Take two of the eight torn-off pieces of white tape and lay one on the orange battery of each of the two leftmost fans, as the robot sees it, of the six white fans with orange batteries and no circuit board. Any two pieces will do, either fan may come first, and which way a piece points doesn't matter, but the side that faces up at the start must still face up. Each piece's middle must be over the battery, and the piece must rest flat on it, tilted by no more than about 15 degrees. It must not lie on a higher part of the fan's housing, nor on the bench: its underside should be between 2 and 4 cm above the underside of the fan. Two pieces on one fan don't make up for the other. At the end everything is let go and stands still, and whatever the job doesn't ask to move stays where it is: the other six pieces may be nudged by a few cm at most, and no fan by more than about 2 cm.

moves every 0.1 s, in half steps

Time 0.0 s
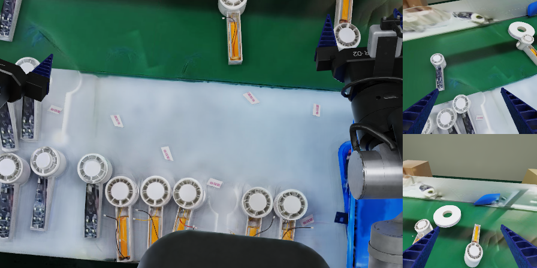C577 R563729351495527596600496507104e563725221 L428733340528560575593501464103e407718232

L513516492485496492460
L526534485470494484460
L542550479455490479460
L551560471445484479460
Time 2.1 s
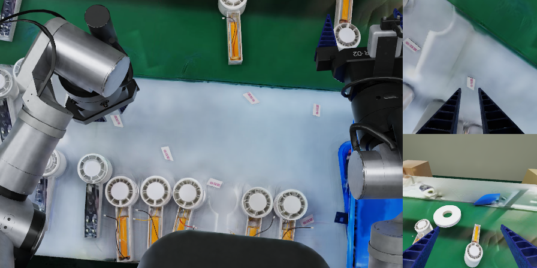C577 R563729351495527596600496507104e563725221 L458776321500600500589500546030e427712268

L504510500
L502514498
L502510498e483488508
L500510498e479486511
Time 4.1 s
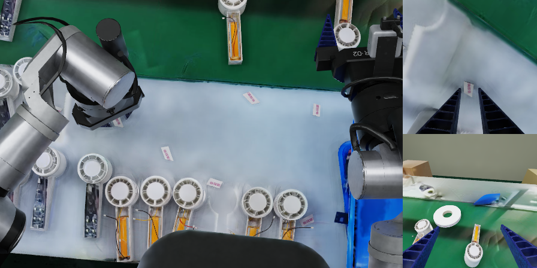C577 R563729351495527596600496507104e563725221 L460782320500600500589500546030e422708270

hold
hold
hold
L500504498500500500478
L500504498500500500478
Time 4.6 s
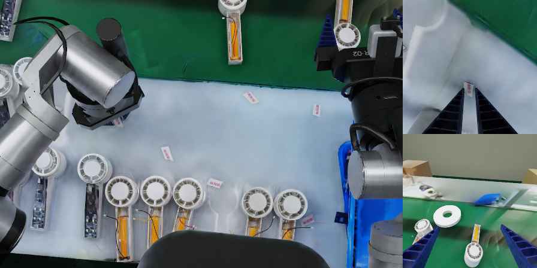C577 R563729351495527596600496507104e563725221 L460782320500600500589500546017e422708271

L500504498500500500489
L500504498500500500495
L500504498500500500495e491492505
L500504498500500500495e491492505
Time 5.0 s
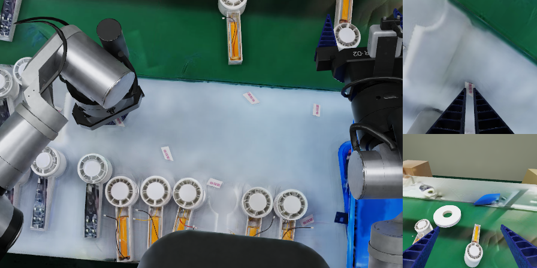C577 R563729351495527596600496507104e563725221 L460782320500600500589500546014e421707271

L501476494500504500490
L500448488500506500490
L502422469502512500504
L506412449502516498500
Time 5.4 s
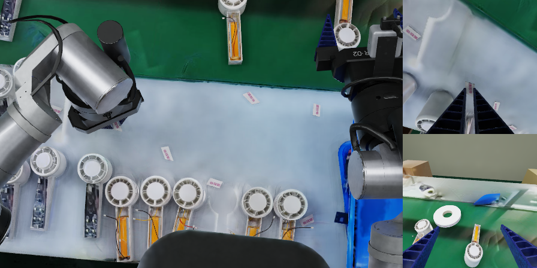C577 R563729351495527596600496507104e563725221 L461771314500600499591501540012e416705271

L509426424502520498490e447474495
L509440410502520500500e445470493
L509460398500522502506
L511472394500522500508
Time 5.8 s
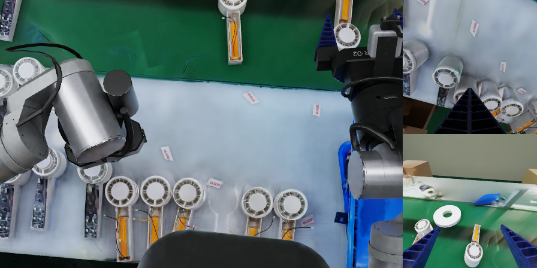C577 R563729351495527596600496507104e563725221 L462760298500600500596500529001e408702269

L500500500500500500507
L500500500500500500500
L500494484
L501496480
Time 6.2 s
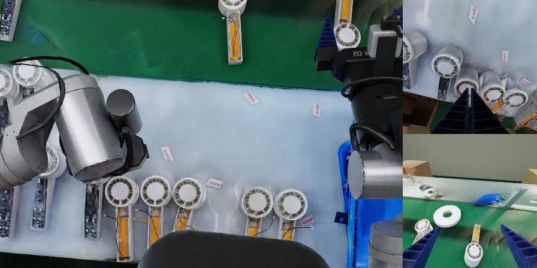C577 R563729351495527596600496507104e563725221 L464759292500600499597500526006e407702267

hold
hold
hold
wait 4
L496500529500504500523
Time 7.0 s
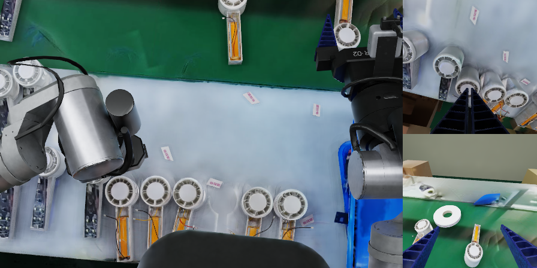C577 R563729351495527596600496507104e563725221 L463759293500600499597500525012e407702268

L491500558500510500523
L485510593502512500512
L481522609500516500500e510450549
L480550601500516502500e518460544
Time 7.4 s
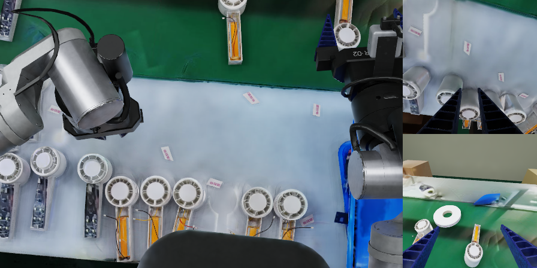C577 R563729351495527596600496507104e563725221 L461762309501600499599499515028e409696274

L477572592502516504500
L488574548500510502500
L494562519500506502500
L499536504
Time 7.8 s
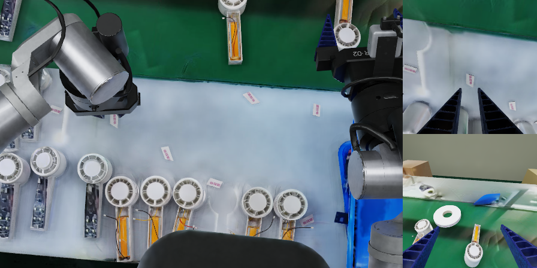C577 R563729351495527596600496507104e563725221 L458776321499600501600501505028e414696277

L500512500
hold
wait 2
L504514500
L506528499
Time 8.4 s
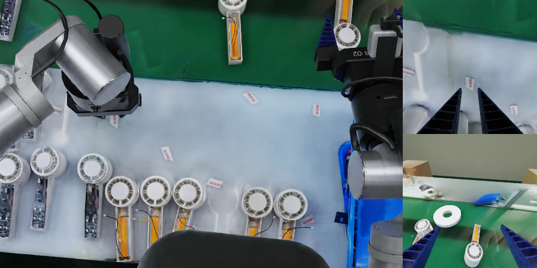C577 R563729351495527596600496507104e563725221 L458778321499600501600501505028e415697277

L503528496
L500520496
L500512498
L500508498
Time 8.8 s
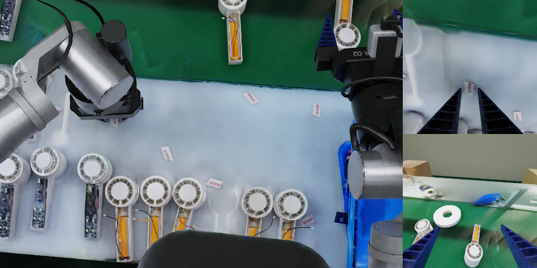C577 R563729351495527596600496507104e563725221 L459782321499600501600501505028e416699277

L500504500
L500504498
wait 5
L500502500
hold
hold
hold
hold
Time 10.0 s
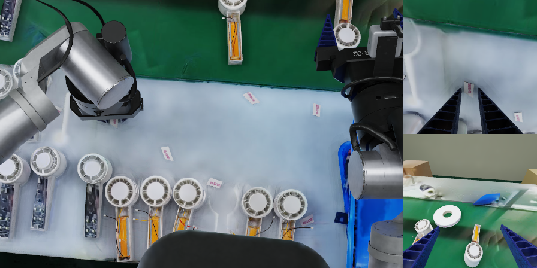C577 R563729351495527596600496507104e563725221 L459782321499600501600501505028e416699277

L500502500500498500480
L500504500500498500480
L496504499498500500489
L496504499498500500495
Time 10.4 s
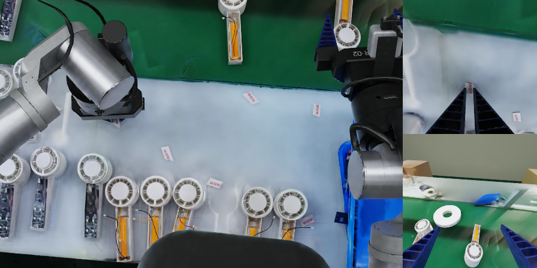C577 R563729351495527596600496507104e563725221 L459782321500600501600500505014e416699277

L496504499498498502495
L496504499500498502495
L495474495
L497446490
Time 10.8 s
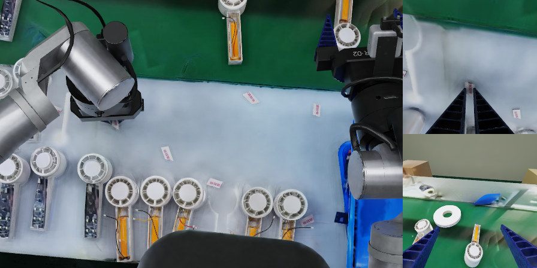C577 R563729351495527596600496507104e563725221 L459779320499600500600501506014e415698277

L502416471
L508402453
L513416426
L513434410
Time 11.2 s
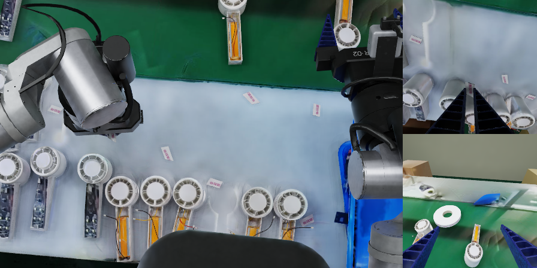C577 R563729351495527596600496507104e563725221 L461762307499600500600501507014e408694275

L513458394500500498490e458474489
L514472389e465472492
L512492386500504502504
L514508383
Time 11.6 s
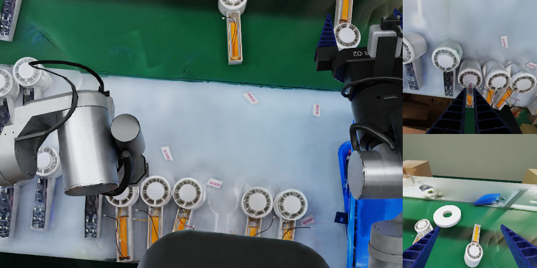C577 R563729351495527596600496507104e563725221 L464758284499600501600501508014e402692272

L513536392498502500490
L511556398e498522480
L505558431498500500504e497508490
L498554468
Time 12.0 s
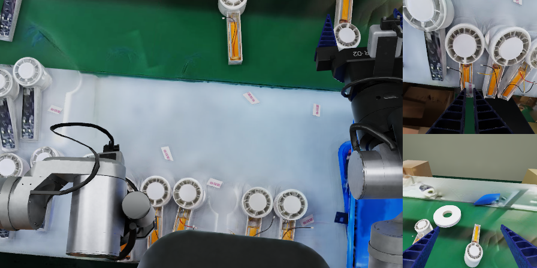C577 R563729351495527596600496507104e563725221 L466768268500600501600500507014e402697268

L497532492500500502490
L497510494
L498500502500500500504
hold
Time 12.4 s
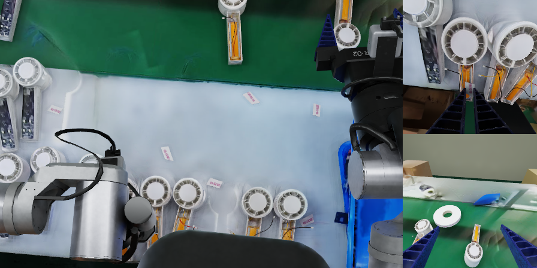C577 R563729351495527596600496507104e563725221 L466771267499600500600500507014e402698267

L496500502500500500490
hold
L498500500500498500504
hold
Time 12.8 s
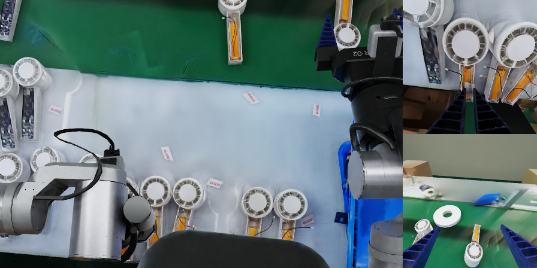C577 R563729351495527596600496507104e563725221 L466771267499600500600501507014e402698267

L500500500500500500490
hold
L500500500500500500504
L498508498
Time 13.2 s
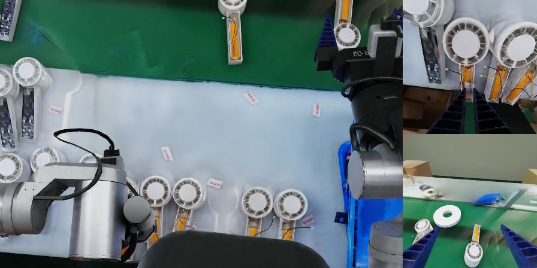C577 R563729351495527596600496507104e563725221 L466771267500600500600500507014e402698267

L495516495500500500490
L493516495
L496514497500500500504e499490508
L498510498e501488512
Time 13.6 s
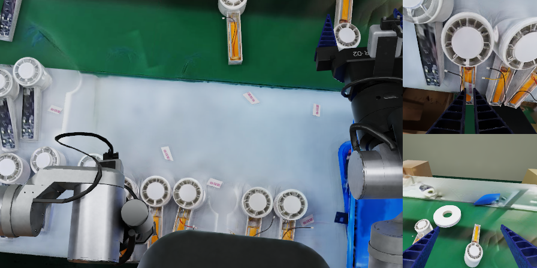C577 R563729351495527596600496507104e563725221 L465774266500600500600500508014e401697267

L498506500500500502490
L498504500
L498504500500500502504
L498504500
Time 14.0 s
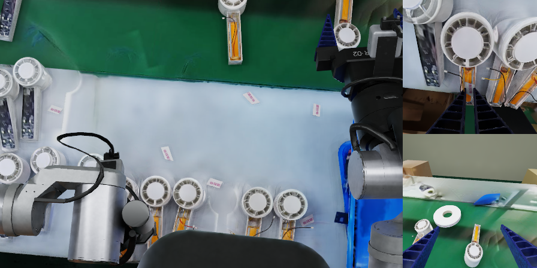C577 R563729351495527596600496507104e563725221 L465774266500600500600500507014e401697268

L498502500500500500490
hold
L498504500500500502504
L498504500
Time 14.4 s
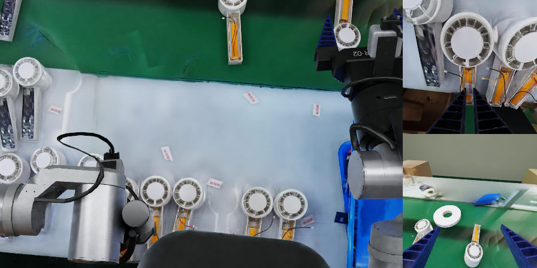C577 R563729351495527596600496507104e563725221 L465774266500600500600500507014e401697268

L498502500500500500490
L498502500
L498504500500500502504
L498504500
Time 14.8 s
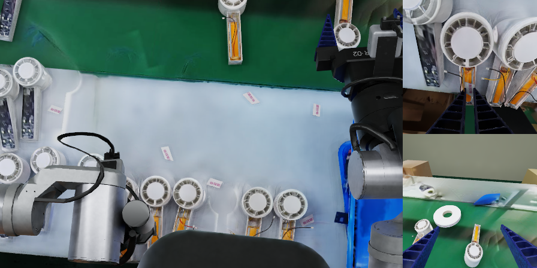C577 R563729351495527596600496507104e563725221 L465774266500600500600500507014e401697268

L498502498500500500490
L498502500
L498504500500498500504
L498502498500498502516
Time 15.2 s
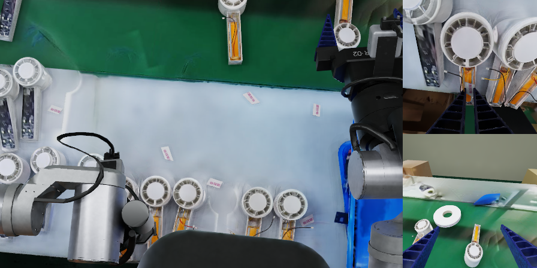C577 R563729351495527596600496507104e563725221 L465774266500600500600500507016e401697268

L498502498500500502516
L498502500500500500511
hold
L500472502e500480518
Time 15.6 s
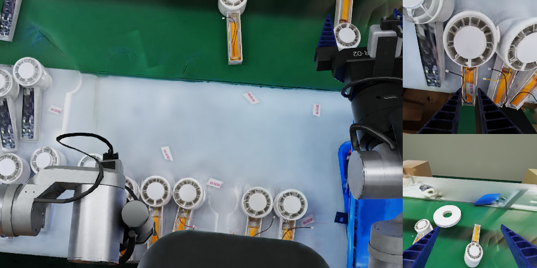C577 R563729351495527596600496507104e563725221 L465773266500600500600500508028e401696268

L503442506500496500500e504468530
L513418527500490500500
L522404546502486500500
L535420574504484498500
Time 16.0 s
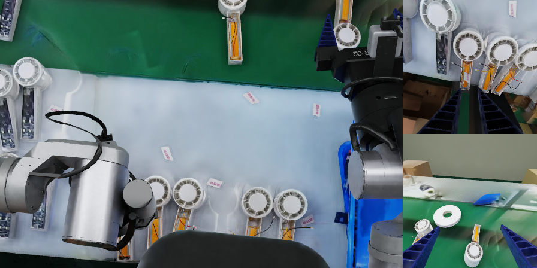C577 R563729351495527596600496507104e563725221 L468757272499600499599501516028e404689276

L545442589502484498500e539448556
L547476601502482500500e545456551
L548502607504482500500
L539538590500482500500
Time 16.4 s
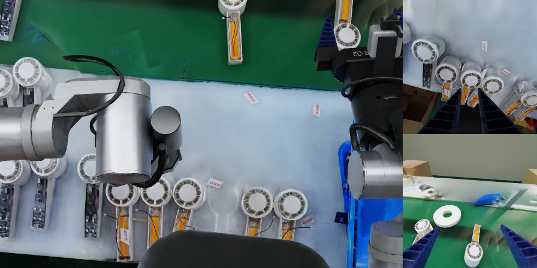C577 R563729351495527596600496507104e563725221 L478754292500600501596500529028e413684284

L536560580500482500500
L526586559498482502500
L520598546498482502500e542538497
L507586521498486502500
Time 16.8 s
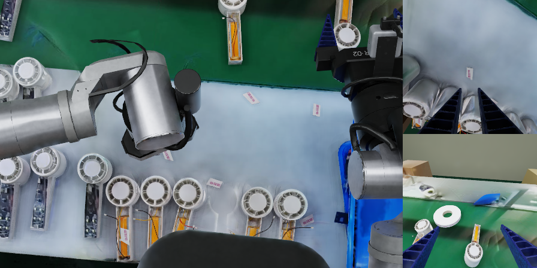C577 R563729351495527596600496507104e563725221 L483771305500600500592500540028e422690285

L499566506500492500500
L500534498
L500510496
hold
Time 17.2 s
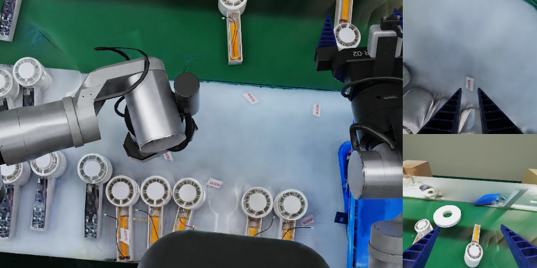C577 R563729351495527596600496507104e563725221 L483777305500600500591500543028e423693284

hold
L504512498
L503524496500498500500
L499524494
L500518496
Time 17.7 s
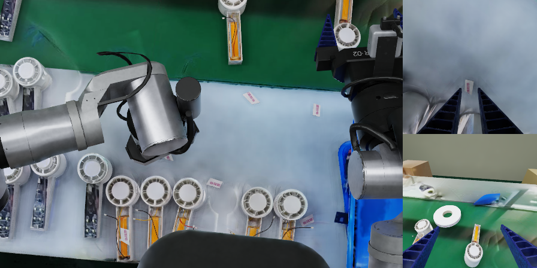C577 R563729351495527596600496507104e563725221 L484781304500600500590500543028e424695283

L500512500
L500508498
hold
hold
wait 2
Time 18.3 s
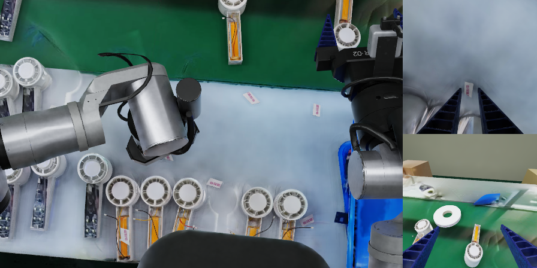C577 R563729351495527596600496507104e563725221 L484782305500600500590500543028e425695283

L500502498500500500479
L500502498500500500479
L500502498498500500489
hold
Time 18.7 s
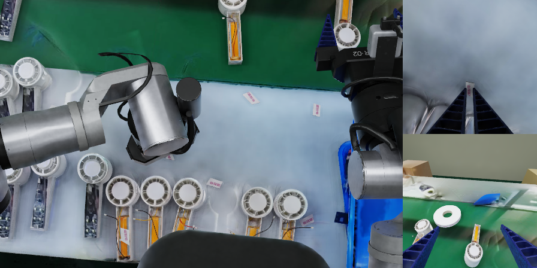C577 R563729351495527596600496507104e563725221 L484782305500600500590500543012e425695283

hold
hold
L500502498500500500504
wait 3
L500470496500502500500
L499440494500506500500
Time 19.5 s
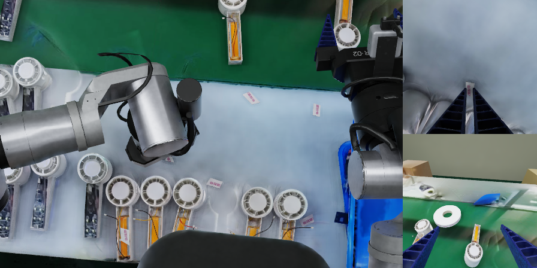C577 R563729351495527596600496507104e563725221 L483779303499600499591501542012e424694283

L498404484502516500500
L498386468502524500500
L496398438502526498500
L492418416502526498500
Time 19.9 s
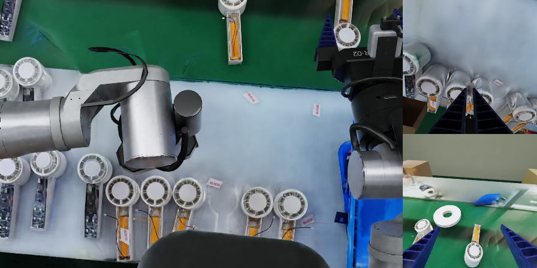C577 R563729351495527596600496507104e563725221 L482759293499600500596500527012e419687286

L487460393500528500500
L486492385500528500500
L482540389498528502500
L484572405500526500500e498528484
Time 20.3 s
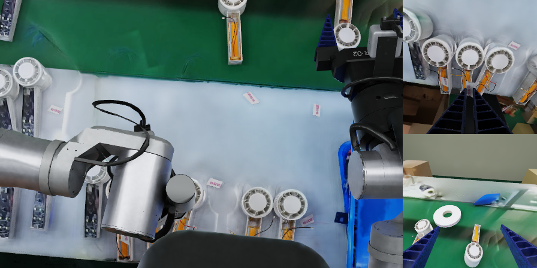C577 R563729351495527596600496507104e563725221 L480761272500600501600500508012e416689283

L490574437498520500500e500522488
L490562471498514502500
L495542493
L495526495
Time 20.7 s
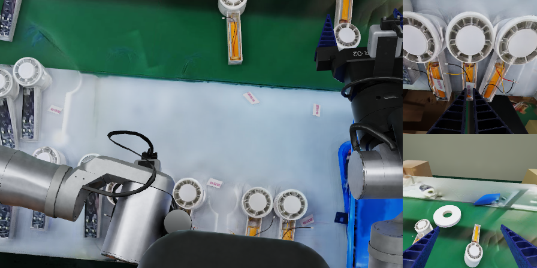C577 R563729351495527596600496507104e563725221 L479772266499600500600501500012e416693281

L500516500
L500512500
L498506502
L498504500
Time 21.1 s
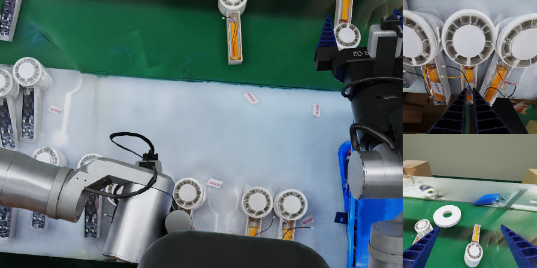C577 R563729351495527596600496507104e563725221 L479774266499600500600501500012e416694280

hold
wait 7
L498502500500500500521
L498502500500500500521
L496502500500500502514
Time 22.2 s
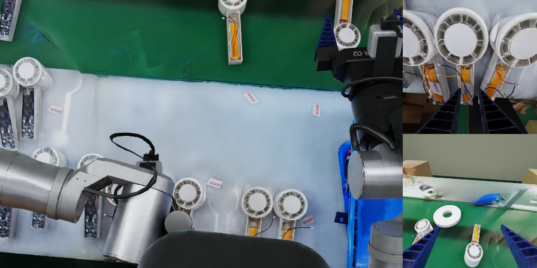C577 R563729351495527596600496507104e563725221 L479774265500600500600500500031e416694281

L496500502
L496470502
L496438502
L505410505
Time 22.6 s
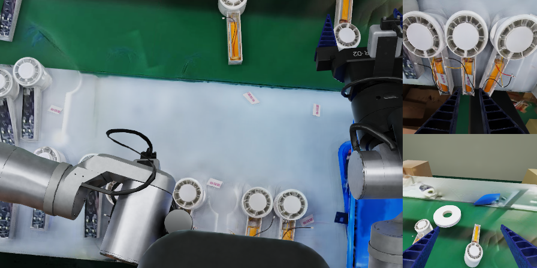C577 R563729351495527596600496507104e563725221 L478769265498600499600502500032e417692282

L504398503
L505436505
L503480508e499476510
L498498502e497484506
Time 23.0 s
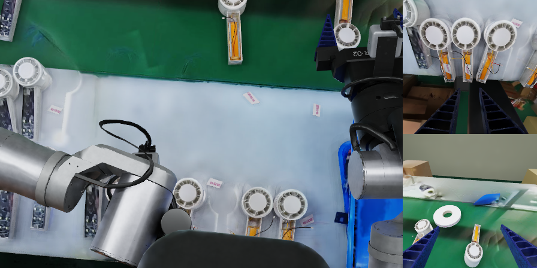C577 R563729351495527596600496507104e563725221 L479756265499600500600501500032e417685286

hold
hold
hold
hold
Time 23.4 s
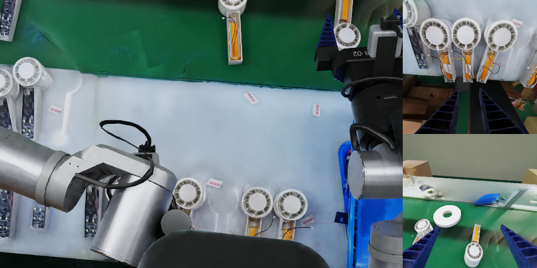C577 R563729351495527596600496507104e563725221 L479756265499600500600501500032e418685286

hold
hold
hold
hold
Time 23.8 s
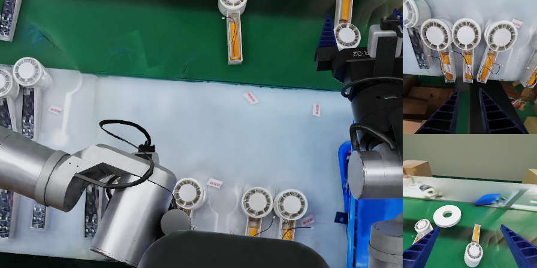C577 R563729351495527596600496507104e563725221 L479756265499600500600501500032e418684286

hold
hold
hold
hold
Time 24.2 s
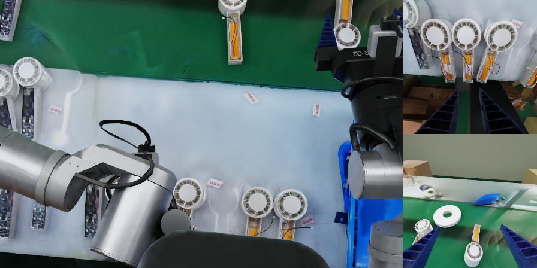C577 R563729351495527596600496507104e563725221 L479756266499600500600501500032e418684286

done
